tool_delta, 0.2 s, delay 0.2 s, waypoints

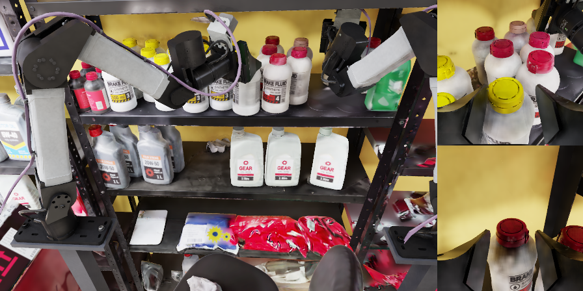R 354 293 916, 39 -28 88, 92 0 -40, 57. L 64 300 777, 71 -14 69, 70 1 -72, 60. Camera 450, -2 59 80, 100 4 0

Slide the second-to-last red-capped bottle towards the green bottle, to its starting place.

R492496517503498499499 L500500500500500500499
